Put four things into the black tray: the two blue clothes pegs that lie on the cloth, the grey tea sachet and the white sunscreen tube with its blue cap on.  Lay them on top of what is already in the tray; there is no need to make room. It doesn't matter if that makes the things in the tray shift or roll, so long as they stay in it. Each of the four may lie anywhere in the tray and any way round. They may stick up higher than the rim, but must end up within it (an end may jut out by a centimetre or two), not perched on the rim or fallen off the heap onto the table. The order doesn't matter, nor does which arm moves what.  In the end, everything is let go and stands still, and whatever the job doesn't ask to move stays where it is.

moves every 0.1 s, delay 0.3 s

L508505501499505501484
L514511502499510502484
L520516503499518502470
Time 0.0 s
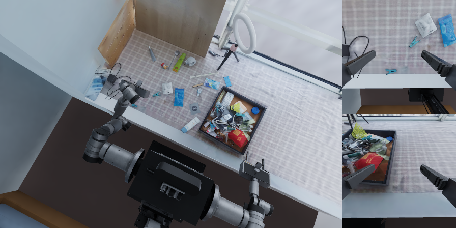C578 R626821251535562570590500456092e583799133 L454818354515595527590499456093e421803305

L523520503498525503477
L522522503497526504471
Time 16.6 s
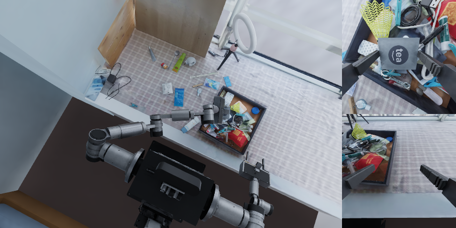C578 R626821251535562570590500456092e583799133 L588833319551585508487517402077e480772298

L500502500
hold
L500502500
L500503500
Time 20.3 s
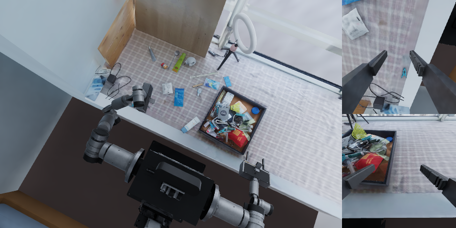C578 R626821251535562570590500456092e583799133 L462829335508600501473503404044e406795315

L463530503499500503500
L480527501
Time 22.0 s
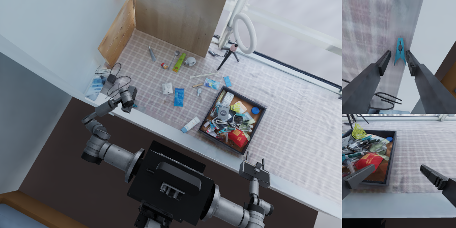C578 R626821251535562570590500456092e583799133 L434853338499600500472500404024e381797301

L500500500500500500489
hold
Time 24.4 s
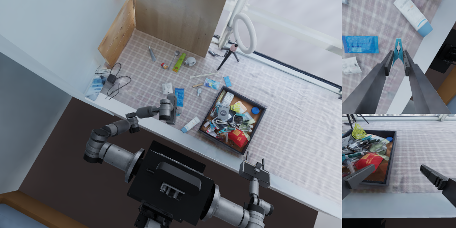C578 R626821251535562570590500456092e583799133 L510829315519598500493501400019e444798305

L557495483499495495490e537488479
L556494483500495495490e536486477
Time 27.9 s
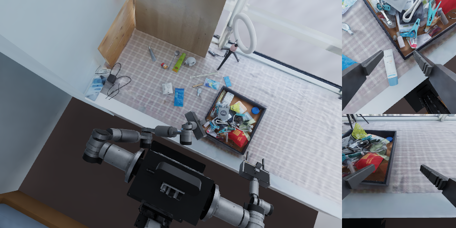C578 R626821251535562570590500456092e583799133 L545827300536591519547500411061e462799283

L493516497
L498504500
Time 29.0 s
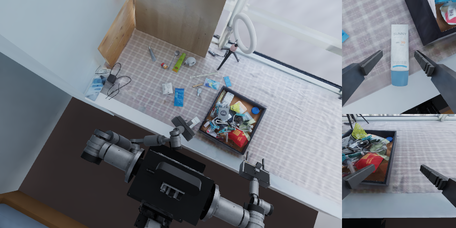C578 R626821251535562570590500456092e583799133 L531848302535590527562500421064e445811267

L500501500500500500460e501500489
L501500499500500499464
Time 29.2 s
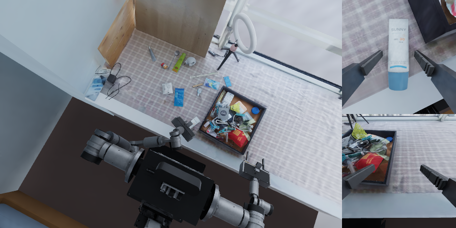C578 R626821251535562570590500456092e583799133 L531850301535590526562499422064e444812265

L500500500500500500478
L500500500500500500486
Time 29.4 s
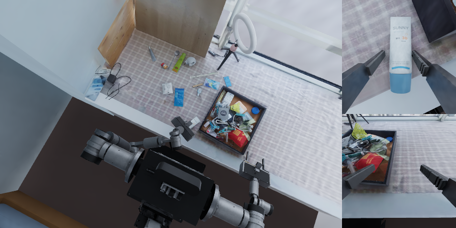C578 R626821251535562570590500456092e583799133 L531852302535590527562500422047e444812263

L500500500500500500486
L500500500500500500486
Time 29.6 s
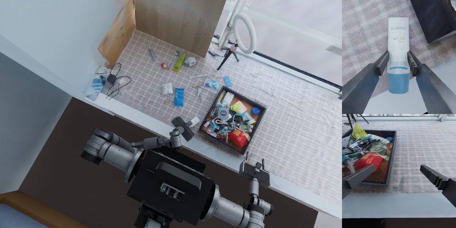C578 R626821251535562570590500456092e583799133 L531852302535590527562499422033e444812262

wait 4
L500489500
L500477500
L501460500502507500490
L502446500503514499490e523490502
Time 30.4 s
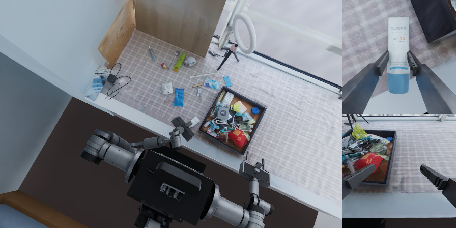C578 R626821251535562570590500456092e583799133 L531851302534590527562499422033e445811262

L515447501504520499490e530485508
L529452501505523499490
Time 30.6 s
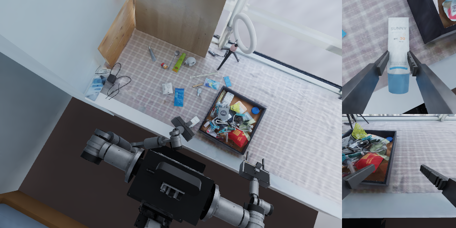C578 R626821251535562570590500456092e583799133 L531845302535590526560500420033e447810262

L543468503505524499490
L554482503505525499490
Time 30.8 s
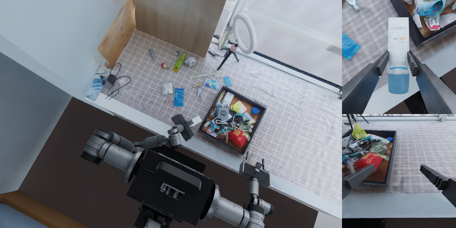C578 R626821251535562570590500456092e583799133 L532833302539589524549502413033e452808264

L558491503506525499490
L558496503506524498490
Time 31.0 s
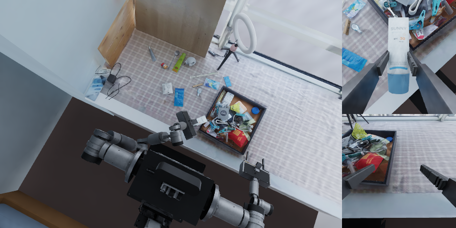C578 R626821251535562570590500456092e583799133 L540824302544588520532506405033e459804269

L559501503505524499490
L557506503505523500490e522466533
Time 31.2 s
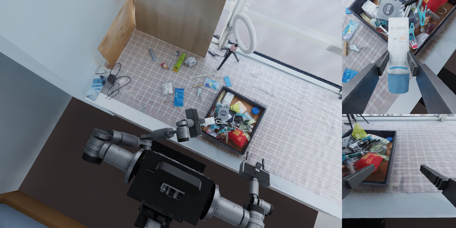C578 R626821251535562570590500456092e583799133 L552822302547587515513510401033e465799275

L546511503503513499490e516473525
L534517504501504499490
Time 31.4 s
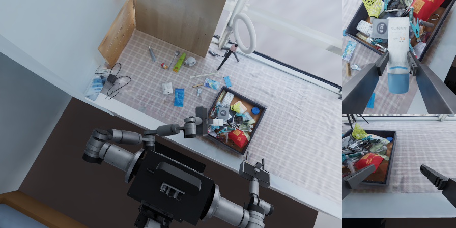C578 R626821251535562570590500456092e583799133 L564822303550586509494514401033e469794281

L521517501
L512517501
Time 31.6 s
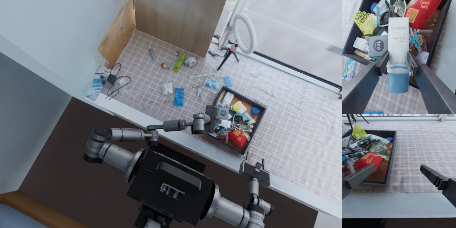C578 R626821251535562570590500456092e583799133 L574823303551586505482516403033e473788286

L506512500e500497506
L503507500e499498508
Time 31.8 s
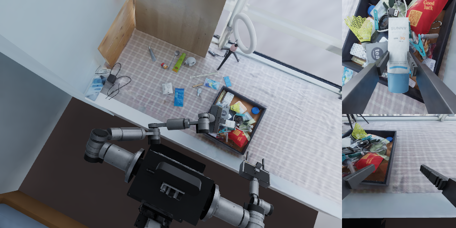C578 R626821251535562570590500456092e583799133 L582828303551586504478517404033e476784288

L501503501
hold
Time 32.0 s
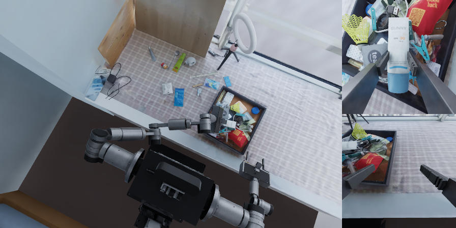C578 R626821251535562570590500456092e583799133 L584831303552585504478517404033e477783287

hold
hold
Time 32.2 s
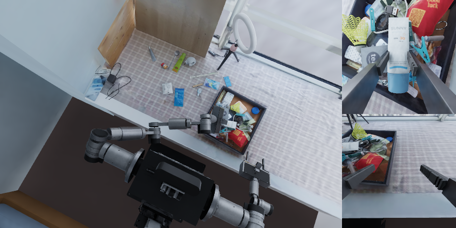C578 R626821251535562570590500456092e583799133 L585832303552585503478517404033e477782289

hold
L500501500
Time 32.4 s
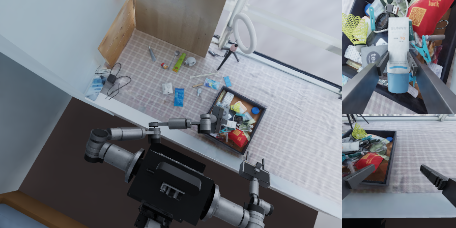C578 R626821251535562570590500456092e583799133 L585832303552585503478517404033e477782289

L500502500
L500503500
L500503500
L500502500
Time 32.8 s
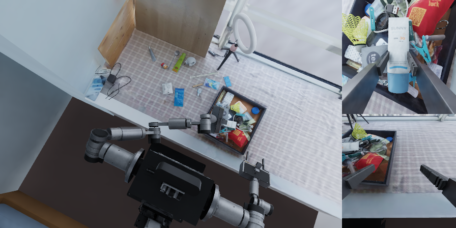C578 R626821251535562570590500456092e583799133 L585832303552585503478517404033e477782289

L500502500
L500502500
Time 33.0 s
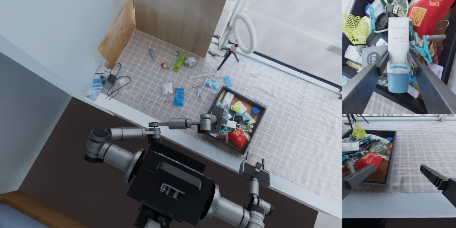C578 R626821251535562570590500456092e583799133 L585833303552585504478517404033e477782289

hold
L500502500
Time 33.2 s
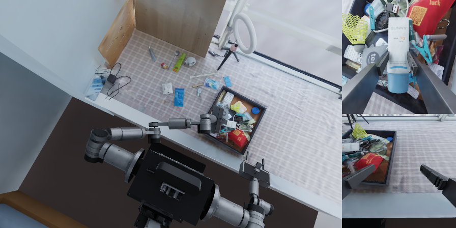C578 R626821251535562570590500456092e583799133 L585833303552585503478517404033e477782289

L500502500
L500500500
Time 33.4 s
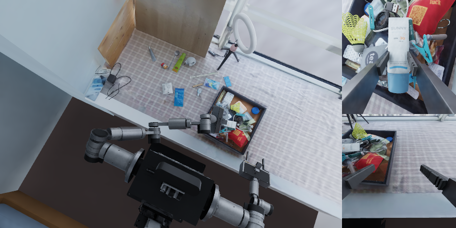C578 R626821251535562570590500456092e583799133 L585834303552585503478517404033e477782289

L500500500
hold
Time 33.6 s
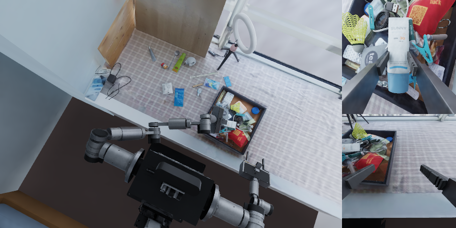C578 R626821251535562570590500456092e583799133 L585834303553585503478517404033e477783289

hold
L500500500500500500521
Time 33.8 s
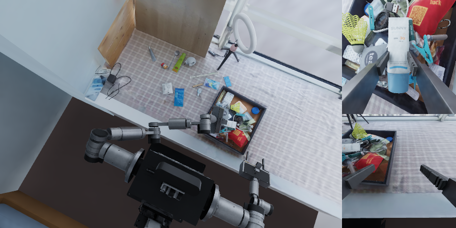C578 R626821251535562570590500456092e583799133 L585834303553585503478517404033e477783289

L499499500500500500521
L498494500500500500515
L497489500
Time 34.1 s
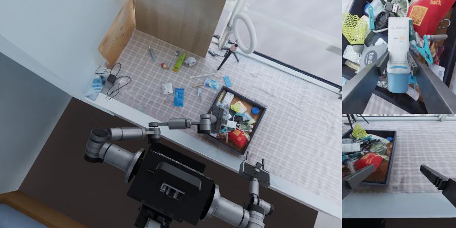C578 R626821251535562570590500456092e583799133 L585834303553585503478517404036e477783289

L495480499
L492473499
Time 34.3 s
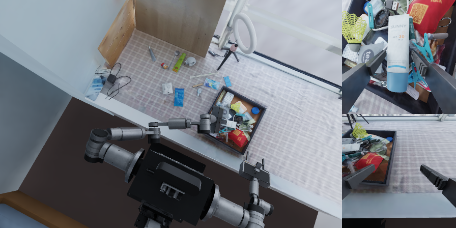C578 R626821251535562570590500456092e583799133 L585834304552585503478517404052e476783289

L482466497
L473462494
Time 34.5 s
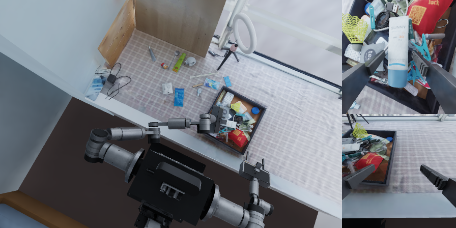C578 R626821251535562570590500456092e583799133 L584831303552585503478517404053e476783289

L475473494
L481485495e492505506
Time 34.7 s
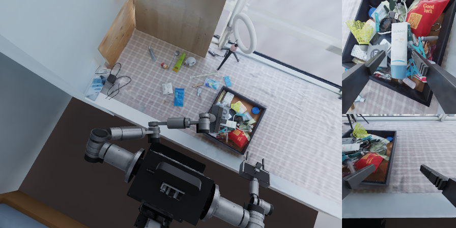C578 R626821251535562570590500456092e583799133 L581824303552585504478517404053e476783290

L490493498e495502506
L497499499
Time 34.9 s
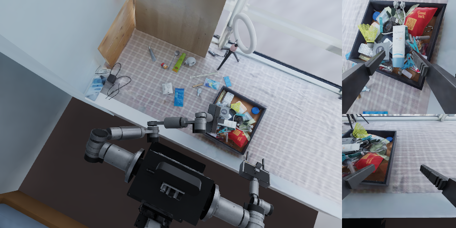C578 R626821251535562570590500456092e583799133 L576816302552585504478518404053e474784291

hold
hold
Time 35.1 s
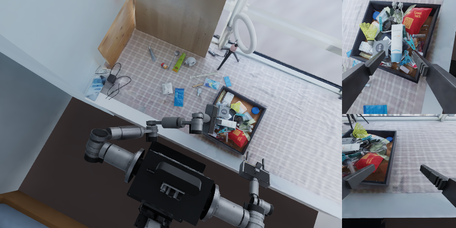C578 R626821251535562570590500456092e583799133 L572814301552585503478517404053e473785292

hold
hold
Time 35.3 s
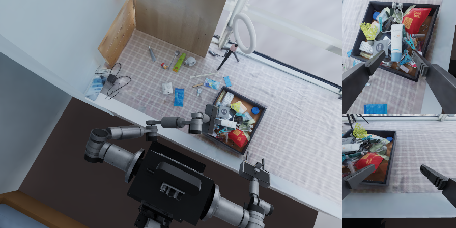C578 R626821251535562570590500456092e583799133 L572814301552585503478517404053e473785292

hold
hold
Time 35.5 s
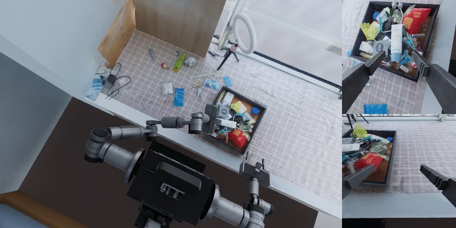C578 R626821251535562570590500456092e583799133 L572814301552585503478517404053e473785292

hold
hold
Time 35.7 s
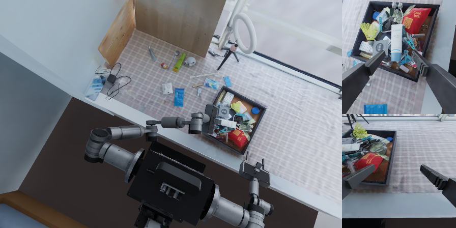C578 R626821251535562570590500456092e583799133 L572814301552585503478517404053e473785292

hold
hold
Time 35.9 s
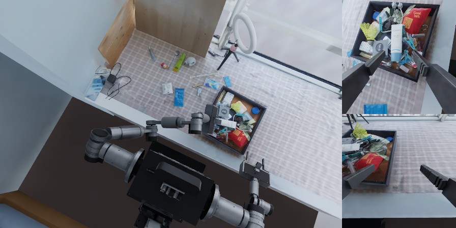C578 R626821251535562570590500456092e583799133 L572814301552585503478517404053e473785292

hold
hold
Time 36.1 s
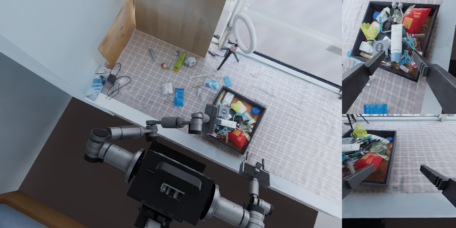C578 R626821251535562570590500456092e583799133 L572814301552585503478517404053e473785292

hold
hold
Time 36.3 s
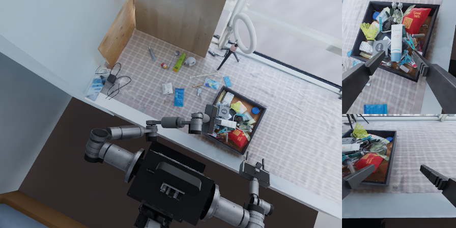C578 R626821251535562570590500456092e583799133 L572814301552585503478517404053e473785292

done
